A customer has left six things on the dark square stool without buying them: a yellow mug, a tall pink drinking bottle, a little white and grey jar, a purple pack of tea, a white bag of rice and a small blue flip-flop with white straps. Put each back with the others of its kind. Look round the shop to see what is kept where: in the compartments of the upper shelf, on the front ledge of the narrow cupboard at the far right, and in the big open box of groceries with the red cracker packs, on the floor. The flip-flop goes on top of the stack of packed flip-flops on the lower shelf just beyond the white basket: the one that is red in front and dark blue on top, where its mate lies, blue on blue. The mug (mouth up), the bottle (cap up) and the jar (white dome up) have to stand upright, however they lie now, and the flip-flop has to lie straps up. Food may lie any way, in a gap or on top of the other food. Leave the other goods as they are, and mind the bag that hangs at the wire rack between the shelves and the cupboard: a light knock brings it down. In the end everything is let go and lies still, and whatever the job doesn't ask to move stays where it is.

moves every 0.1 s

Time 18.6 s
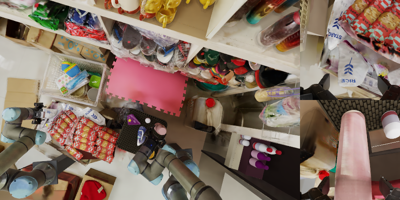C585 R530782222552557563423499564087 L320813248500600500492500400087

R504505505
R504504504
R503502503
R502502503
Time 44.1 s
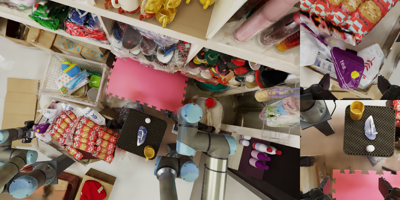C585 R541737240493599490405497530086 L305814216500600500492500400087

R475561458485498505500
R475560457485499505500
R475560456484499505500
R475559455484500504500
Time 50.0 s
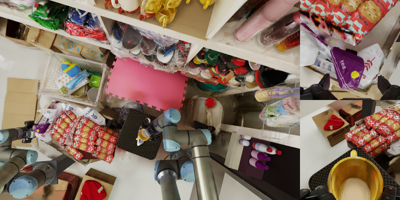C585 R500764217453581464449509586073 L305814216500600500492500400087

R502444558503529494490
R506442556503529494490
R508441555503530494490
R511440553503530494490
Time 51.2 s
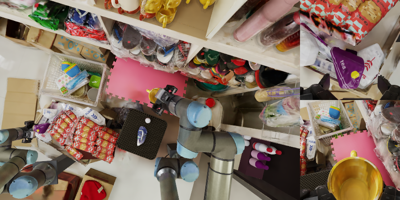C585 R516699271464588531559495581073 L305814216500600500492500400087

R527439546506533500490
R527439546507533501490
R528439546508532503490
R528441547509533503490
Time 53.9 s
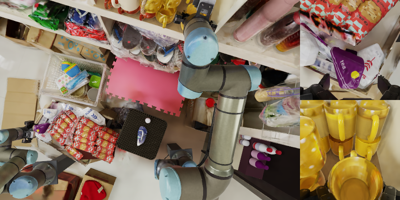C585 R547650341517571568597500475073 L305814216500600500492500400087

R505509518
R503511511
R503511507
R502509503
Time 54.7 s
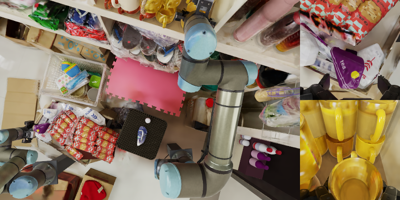C585 R548655346517571568597500475081 L305814216500600500492500400087

R500500500500500500513
R500500499
hold
hold
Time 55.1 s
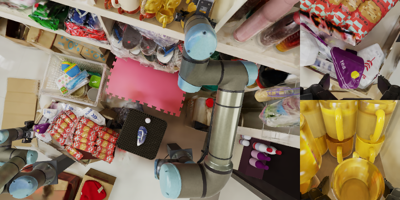C585 R548655345517571568597500475088 L305814216500600500492500400087

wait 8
R500498499 L504498502501501500500
R500497497 L508497504501502499500
R498492492 L521493509501506499500
R497488488 L530490513500509499500
R495483481 L547484517501515500500
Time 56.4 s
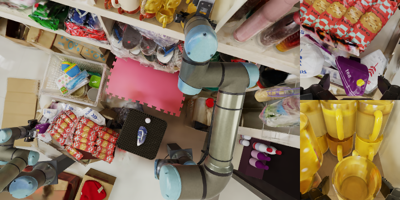C585 R548653343517571568597500475088 L313812220500600500484500401087

R494479478 L556482518501517500500
R493474472 L568480513502522501500
R492471470 L572480509501523501500
R492472471 L576481500502526503500
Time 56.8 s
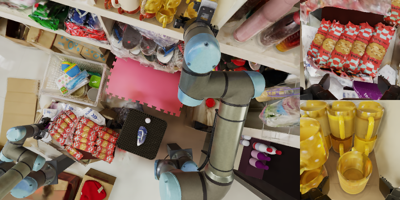C585 R546644333517571568597500475088 L337805224500600502458502409087

R493476475 L576483495502526504500
R495483483 L576487487504528507500
R497488488 L575489484505529508500
R498493495 L576494481509531510500
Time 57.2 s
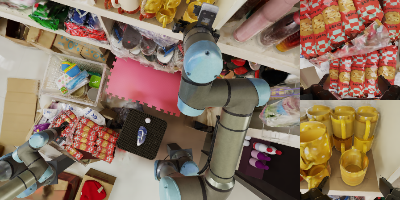C585 R544639328517571568597500475088 L364800219493599508429501429087

R499496497 L575496481511531511500
R500497499 L576499483515530511500
L576500486517529511500
L578500489519526509500
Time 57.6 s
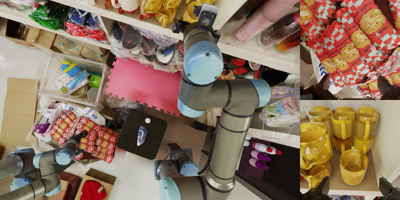C585 R544639327517571568597500475088 L391800213486594530408500460087

L578499490519524507500
L579499489518520504500
L578499487518518503500
L578500486516515502500
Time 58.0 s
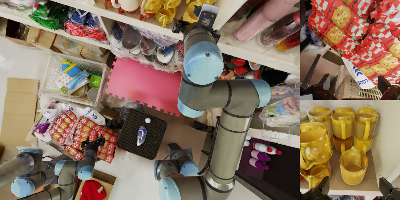C585 R544639327517571568597500475088 L419799209492584554401500485087

L578500484515514502500
L577503481513513501500
L576504479513512501500
L575506477512511500500
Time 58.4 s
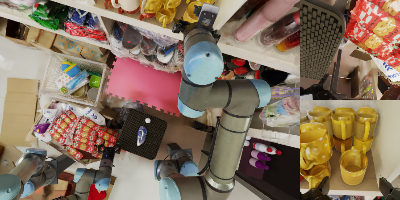C585 R544638327517571568597500475088 L447800202501574568400500501087

L575506477512510500500
L574509475511510500500
L572511474510509500500
L565512475508507499500
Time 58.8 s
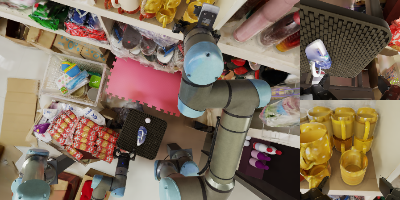C585 R544638327517571568597500475088 L473803193510564576401500512087

L559511477507506499500
L546510482506505499500
L537509484505504500500
L523507490503502500500
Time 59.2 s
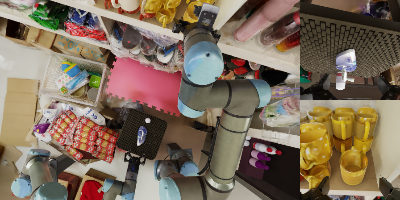C585 R544638327517571568597500475088 L490806187515558580402500518087

L516504493
L506502497
L503501498
hold
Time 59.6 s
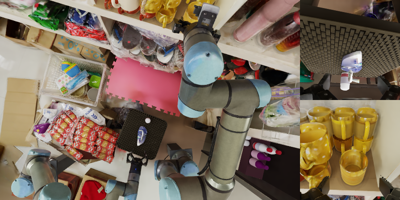C585 R544638327517571568597500475088 L493806185515558580402500518087

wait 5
L500503503501501500500
L501505507
L502511515
L503515522500501500500
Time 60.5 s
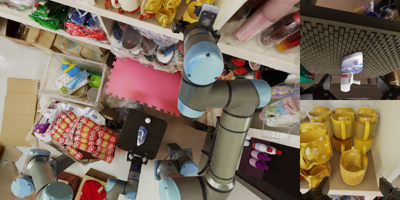C585 R544638327517571568597500475088 L493809188516557580402500520087

L504518525
L504517526
L503516524
L504514522
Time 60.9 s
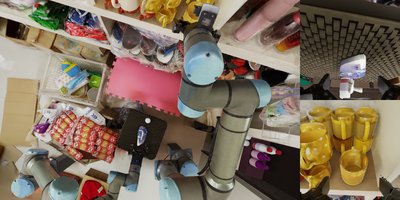C585 R544638327517571568597500475088 L495815197517557580402500520087

L503512518
L503511516
L502509512
L502507510
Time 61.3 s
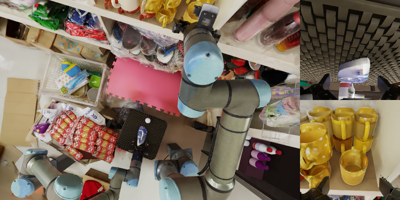C585 R544638327517571568597500475088 L496819202517557580402500520087

L501504507
L501503506
L500501503500501500460
L500500502500501500460
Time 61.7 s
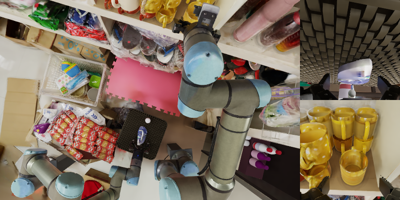C585 R544638327517571568597500475088 L496820204517557580402500521079

L499500501500501500460
L500500501500500500460
L500500501500500500460
L500500501500500500460
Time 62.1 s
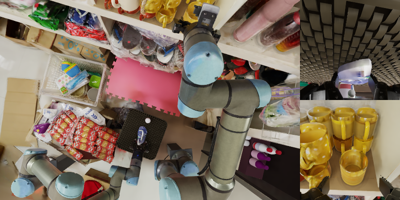C585 R544638327517571568597500475088 L496820204517557580402500521057

L500500500500500500460
L500500500500500500460
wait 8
L500497500
L500493500
L500483500
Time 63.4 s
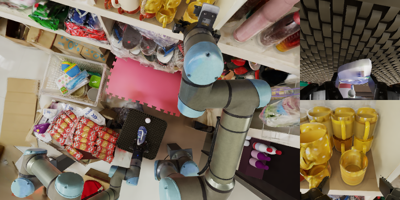C585 R544638327517571568597500475088 L496819204517557580402500521057

L500475500
L499464505
L498458510499500501490
L495450523
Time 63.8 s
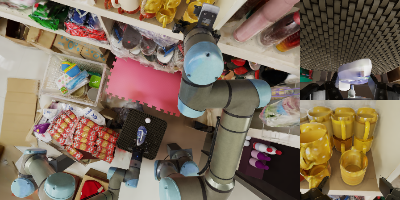C585 R544638327517571568597500475088 L495806206517558580402499521057

L491448532499499502490
L485448546500499502490
L481449552500498503490
L477452557499499503490
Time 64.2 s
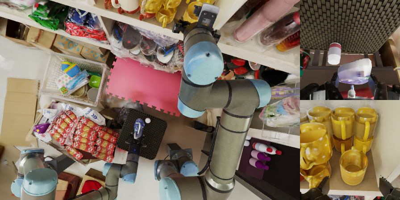C585 R544638327517571568597500475088 L490788222514558580402496520057

L475451557
L472452556498499501490
L471451555
L469451553
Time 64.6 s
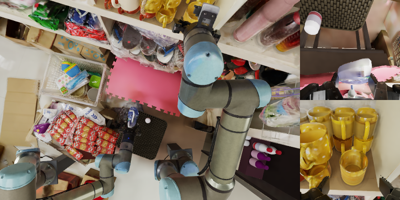C585 R544638327517571568597500475088 L480772242512560579402494519057

L468451552499499499490
L465451550498499498490
L465451550498499497490
L463449549499500496490
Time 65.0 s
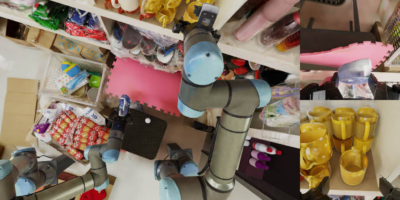C585 R544638327517571568597500475088 L468755260512561578402496518057

L463450548499500496490
L462449547499500495490
L462449547499501495490
L462449547500502494490
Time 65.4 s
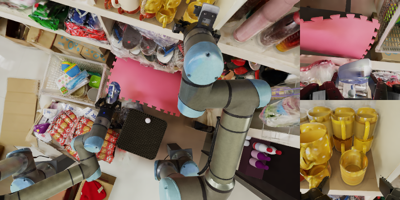C585 R544638327517571568597500475088 L455737277516561577402502519057

L463448548501502494490
L464450550501503494490
L465451552501503495490
L467455555501505496490
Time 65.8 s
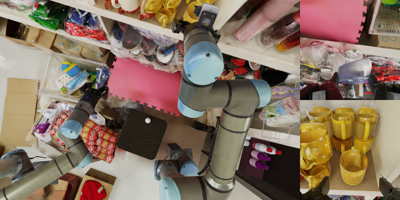C585 R544638327517571568597500475088 L442720295523560577403508523057

L468458558502506497490
L470468564503508498490
L471476568503508500490
L473489570503508502490
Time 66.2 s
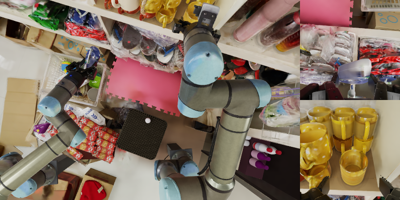C585 R544638327517571568597500475088 L432709318531557576406508532057

L473496570502509504490
L475507563502508505490
L476510557501507504490
L481513543501505504490
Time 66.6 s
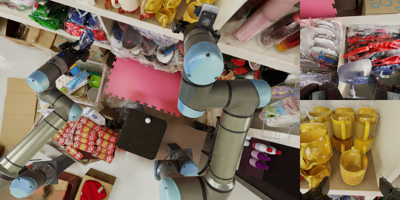C585 R544638327517571568597500475088 L423712340535557574409503541057

L484512535501504503490
L490509521501503502490
L492506515
L496501507
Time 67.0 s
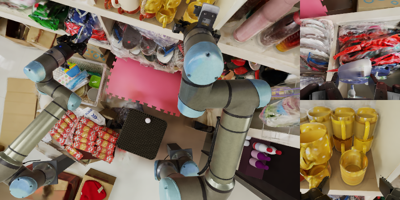C585 R544638327517571568597500475088 L419715348536557573410500544057

L498500503
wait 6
L502499505
L504500509
L509503520
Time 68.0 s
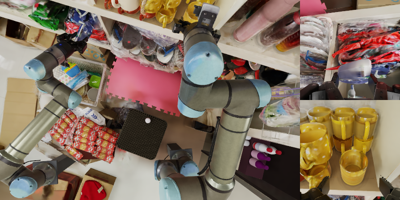C585 R544638327517571568597500475088 L420714350537557574410500544057

L513507527
L517508536
L519509538
L518508537
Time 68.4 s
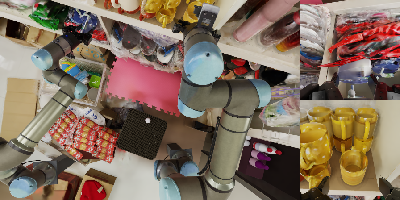C585 R544638327517571568597500475088 L426717362537557574410500544057

L517508534
L515507530
L514508527
L511509522
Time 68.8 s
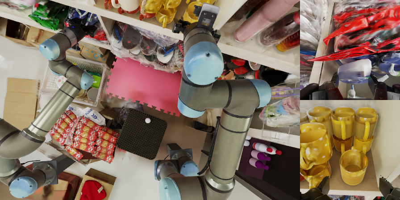C585 R544638327517571568597500475088 L432718373537557574410500544057

L509511519
L505512512
L503512508
L501510503
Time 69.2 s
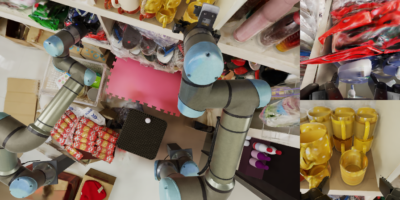C585 R544638327517571568597500475088 L434722377537557574410500544057

L501508502
L500504501500501501514
L500504501499501501514
L500502501499500501514
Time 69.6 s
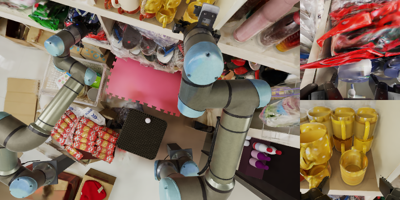C585 R544638327517571568597500475088 L434723377537557573411500545065

L500502500500500500512
hold
L501502500
hold
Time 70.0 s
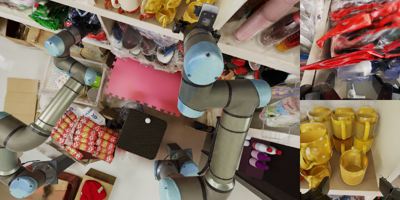C585 R544638327517571568597500475088 L434723377537557573411500545071

hold
hold
hold
hold
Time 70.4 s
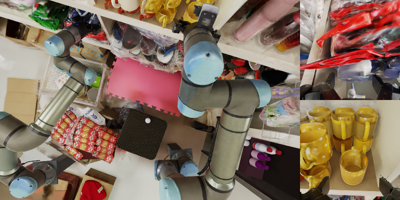C585 R544638327517571568597500475088 L434723377537557573411500545071

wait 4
R498504498500501500500 L499499497
R497508495499502501500 L498498495
R493518488498505503500 L495494488
R491524483497506504500 L492488484
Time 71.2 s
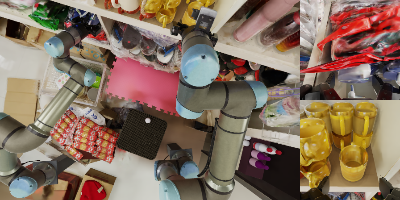C585 R543642325518573566596502472088 L433724375537558573411500545071

R485538474496509505500 L488485475
R483545469495510506500 L485483471
R480555463494512506500 L482480463
R480558462494513506500 L480479459
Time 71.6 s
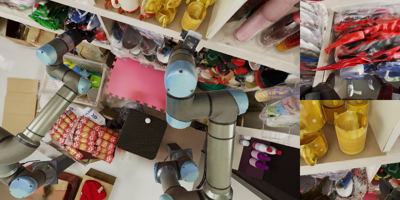C585 R537660313521578559591506459088 L427719364537558573411500545071

R480561461494513505500 L482480461
R480562461495513505500 L484482466
R480562461495512503495 L489486478
R480562462496512503495 L492489484
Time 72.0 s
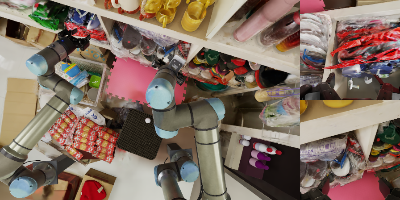C585 R530682299526583549583507444085 L422714353537558573411500545071

R480562462496511502489 L497493494
R481563463497511502493 L499496497
R480563463497510501487 L500497500
R481563463497510501493 L500498499
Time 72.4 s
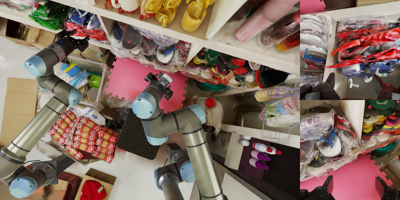C585 R523705286530586542574506433073 L421714352537557573411500545071

R481563463497510500487 L500498499
R481563463497510500493 L500498499
R481563463498510499489 L500497500
R481564463498509499495 L500497500
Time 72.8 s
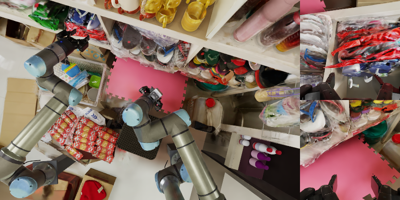C585 R516728273535587535565504424061 L421713352537557573411500545071

R481564463499509499495
R481564463499509499500
R481564462499509499500
R482563462499509498500
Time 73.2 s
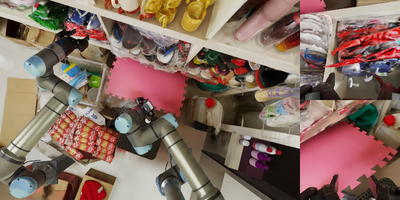C585 R509750259540587529556502417059 L421713352537557573411500545071

R482564461499509498500
R482563460500509498500
R483563460500510499500
R484561460500510498500
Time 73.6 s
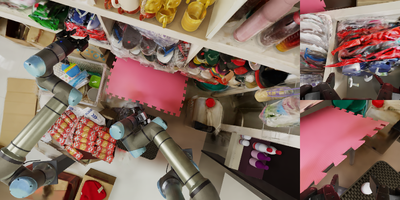C585 R503773245545586524546501411059 L421713352537557573411500545071

R487555464500509498500
R489549467500508498500
R492539473500506499500
R493533478500506499500
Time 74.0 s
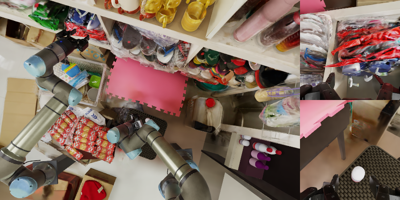C585 R499789234549585519537500407059 L421713352537557573411500545071

R496521485500503499500
R497515490500503499500
R499506495
R499504498
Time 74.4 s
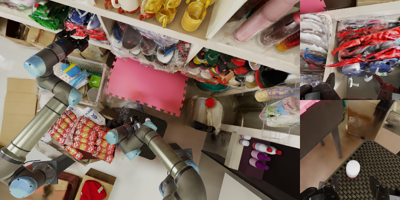C585 R499794231550585518534499406059 L421713352537557573411500545071

hold
hold
R501504500
R503507501
R508516502
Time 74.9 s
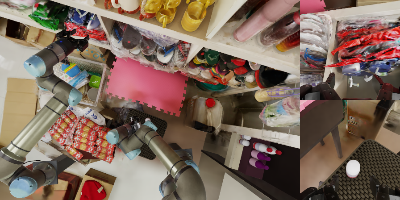C585 R499796231550585518534500406059 L421713352537557573411500545071

R513523504
R516528504
R516527505
R514524505
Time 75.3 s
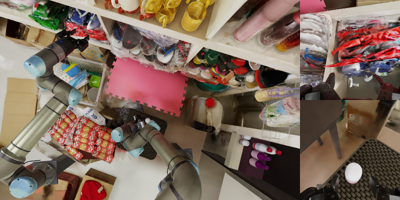C585 R504805233550585518534500406059 L421713352537557573411500545071

R513522505
R512519503
R511517503
R508513502
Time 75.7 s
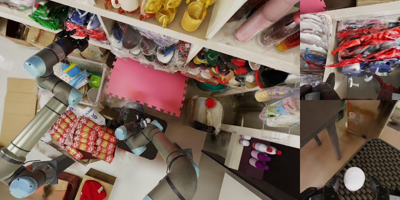C585 R508811234550585518534500406059 L421713352537557573411500545071

R507511502
R505508501
R504506501
R501502500500500500460
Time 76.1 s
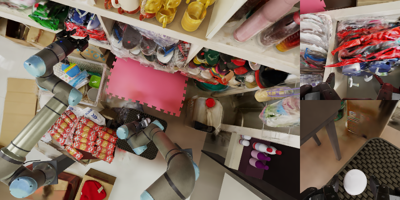C585 R509814234550585518534500406058 L421713352537557573411500545071

R501501500500500500460
R501500500500500500460
R500500500500500500460
R500500500500500500461
